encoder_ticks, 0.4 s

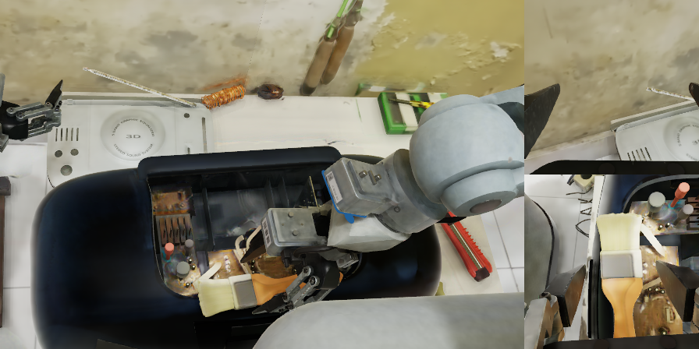R joints 36 54 -89 131 77 -37 -3, 229 61 220, -7 50 -87, 99 13 -1, 62. L joints 75 -72 -53 -105 -12 21 35, 535 334 210, 92 -27 -28, -28 -96 -1, 101. Camera 1 201 893, 47 -21 -85, -11 -98 18
2463,2663,1038,3533,2921,1630,2009,62,2906,1232,1448,856,1915,2290,2445,101

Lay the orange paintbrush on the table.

2490,2708,966,3518,2936,1698,2047,21,2906,1232,1448,856,1915,2290,2445,101
